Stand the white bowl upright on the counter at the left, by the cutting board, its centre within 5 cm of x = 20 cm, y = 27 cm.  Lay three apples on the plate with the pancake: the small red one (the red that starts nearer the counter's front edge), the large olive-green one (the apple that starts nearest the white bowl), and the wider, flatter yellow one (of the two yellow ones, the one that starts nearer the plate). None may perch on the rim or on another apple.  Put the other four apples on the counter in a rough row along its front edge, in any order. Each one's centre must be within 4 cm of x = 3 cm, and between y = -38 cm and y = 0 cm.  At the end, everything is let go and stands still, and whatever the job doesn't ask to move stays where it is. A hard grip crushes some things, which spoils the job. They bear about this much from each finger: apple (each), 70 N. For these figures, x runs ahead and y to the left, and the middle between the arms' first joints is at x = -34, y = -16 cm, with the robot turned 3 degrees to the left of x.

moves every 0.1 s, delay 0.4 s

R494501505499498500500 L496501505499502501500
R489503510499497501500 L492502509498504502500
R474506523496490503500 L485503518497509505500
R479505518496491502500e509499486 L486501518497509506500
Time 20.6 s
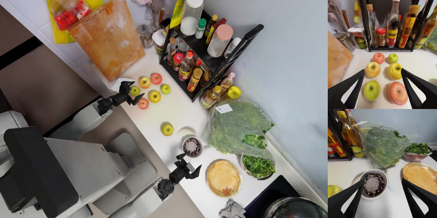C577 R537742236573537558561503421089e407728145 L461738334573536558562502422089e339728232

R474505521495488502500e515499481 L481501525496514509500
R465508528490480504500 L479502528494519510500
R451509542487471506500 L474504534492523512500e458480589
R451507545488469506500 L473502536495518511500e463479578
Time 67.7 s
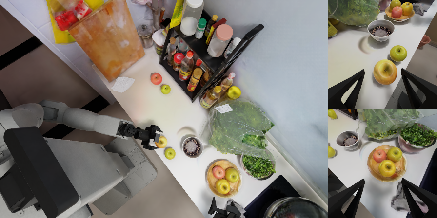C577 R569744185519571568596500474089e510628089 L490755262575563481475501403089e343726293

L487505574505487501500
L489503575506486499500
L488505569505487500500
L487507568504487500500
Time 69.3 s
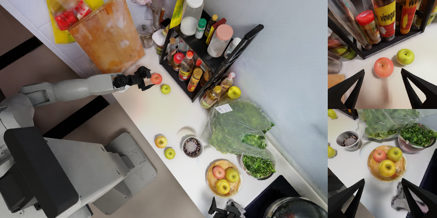C577 R569744185519571568596500474089e510628089 L479753356574558535528522407089e334715309

L506513503
L511524508
L515532511
L515532512
L512526511
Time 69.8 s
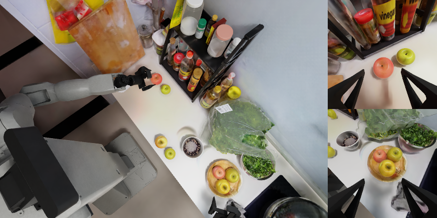C577 R569744185519571568596500474089e510628089 L480755356574558535527522406089e335715309

L508516508
L506509506
L503504503500500500460
L501502501500500500460
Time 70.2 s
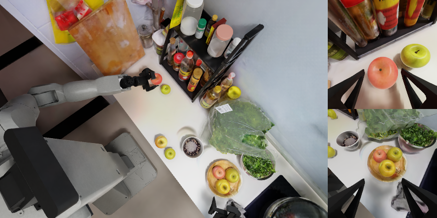C577 R569744185519571568596500474089e510628089 L484768360573559535527522406089e342718309

L500501499500500500460
L499500500500500500460
L499498499500500500460
L499495500500500500460
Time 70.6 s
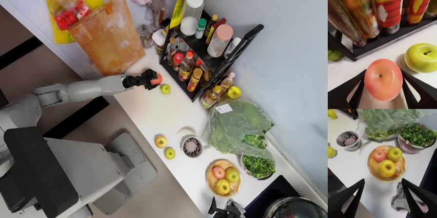C577 R569744185519571568596500474089e510628089 L487771362573558535527522406077e345720309

L499488500
L500479500
L501475501
L500479502
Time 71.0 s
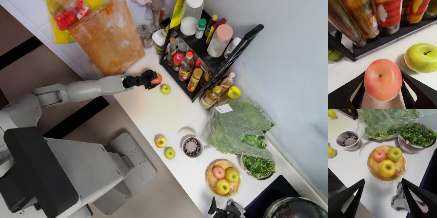C577 R569744185519571568596500474089e510628089 L487771362574558535527522406069e345720309

L500487502
L500494501
L499498501
L499498501
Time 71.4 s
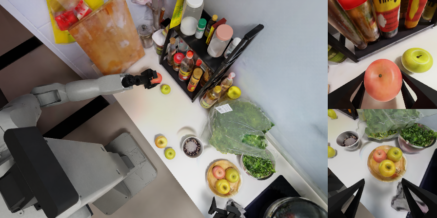C577 R569744185519571568596500474089e510628089 L487765361573559534527522406069e344719309

L499498501
L500498501
hold
hold
hold
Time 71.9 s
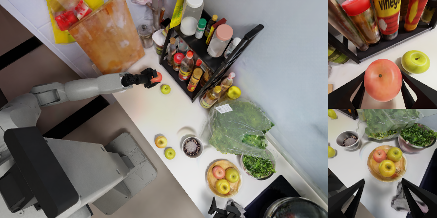C577 R569744185519571568596500474089e510628089 L487763361573559534527522406069e344718310

L500495494
L499490488500501500490
L499483469500505499490
L498482453500507500490
L496489436500510500490
L496495427499513500490
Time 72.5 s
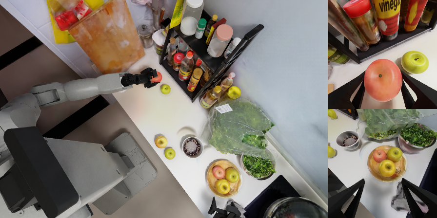C577 R569744185519571568596500474089e510628089 L487761360573559534526522406069e343718310

L495500424499516501490
L495500428500516501490
L495501431501516500490e489497494
L497500430501516499490e492500492
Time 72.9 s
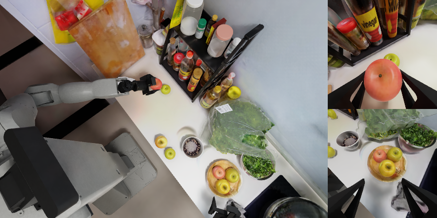C577 R569744185519571568596500474089e510628089 L487754341577558526517522404069e338716309

L497506429500514499490
L497511427499513499490
L498516438499510499490
L499518448500507499490
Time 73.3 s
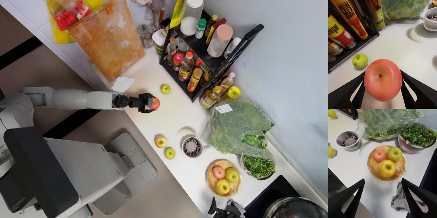C577 R569744185519571568596500474089e510628089 L484755312580559508494522403069e332715307

L500522468500503500490
L501526482
L501523496
L501517498
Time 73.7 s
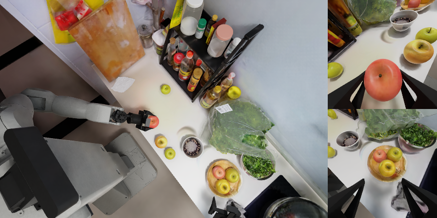C577 R569744185519571568596500474089e510628089 L482760285581558494477521405069e331716303

L501507499
L502501498
L501500498
L501501498
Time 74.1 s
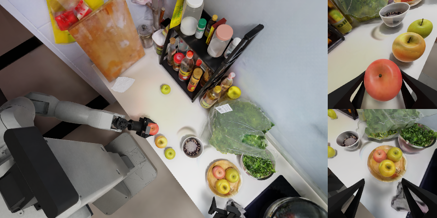C577 R569744185519571568596500474089e510628089 L482769278580559492476521405069e332719299

L501501498
hold
hold
hold
hold
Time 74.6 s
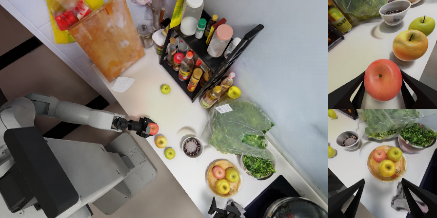C577 R569744185519571568596500474089e510628089 L482770278581559493476521405069e332719299

L500500500500500500520
L500499500500500500520
L497494500500500500518
L493489499
L486474497500501500500
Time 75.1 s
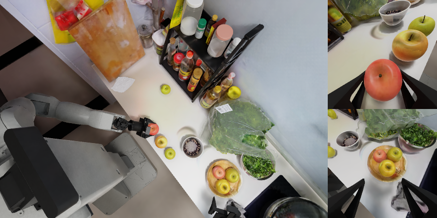C577 R569744185519571568596500474089e510628089 L482770278581559493476521405069e332719299

L478465497
L485464492502507502460
L495468487503512503460
L518478482505519503471
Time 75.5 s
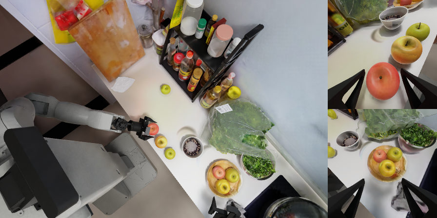C577 R569744185519571568596500474089e510628089 L482767277582557492476521405087e332719299

L536484484508522503491
L549490478509529504500e574511537
L557495474510536506500e593509542
L565496471512542507500e611504545
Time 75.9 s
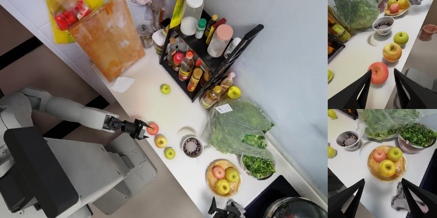C577 R569744185519571568596500474089e510628089 L477754272578560484465522409048e329714306

L566496471512543506500e616501543
L564496473513542506500e615497540
L567497472513543506500e621494536
L563497474513540506500e616492530
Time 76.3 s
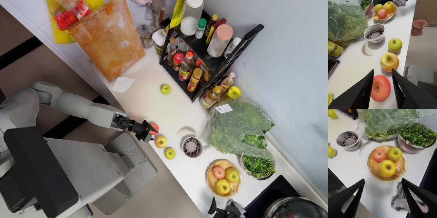C577 R569744185519571568596500474089e510628089 L485751266573562472448525418043e340716312

L567498472514541507500e624488525
L562498476513537506500e615487520
L564500474512534506500e614487511
L566504473512531505500e611487503
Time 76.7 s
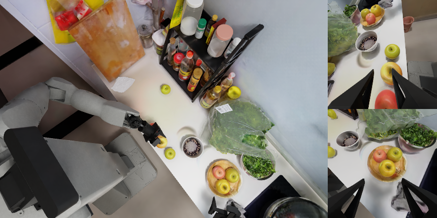C577 R569744185519571568596500474089e510628089 L496752260562566458428527436043e360717319

L556507477510524504500e591490497
L545508482507516502500e568493494
L530503489504509501500e542495495
L513498497
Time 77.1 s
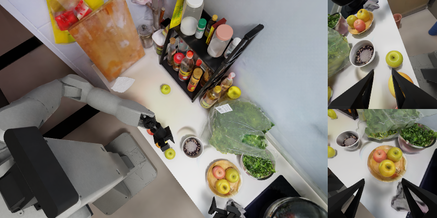C577 R569744185519571568596500474089e510628089 L507753253548571449414527457043e380717322

L500499503
L496505503
L497504503
L498503501
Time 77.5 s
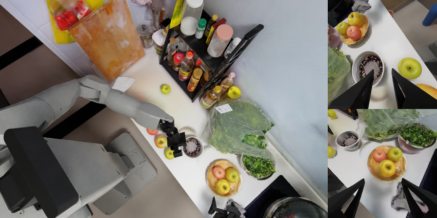C577 R569744185519571568596500474089e510628089 L522754247538576447407529475043e401715320

hold
hold
hold
L501504498
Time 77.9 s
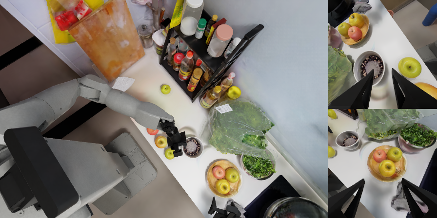C577 R569744185519571568596500474089e510628089 L521754248537576447407528476043e401714321

L504508496
L508518491
L511523487
L511522485
L509519487
L508511493
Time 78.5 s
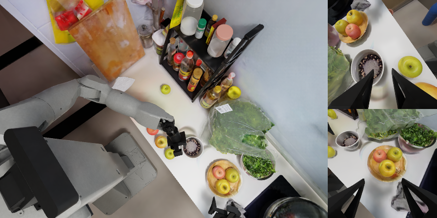C577 R569744185519571568596500474089e510628089 L521757248536577447407527475043e402715320

L506506496
L504501498500500499460
L502500499500500499460
L501499498500500499471
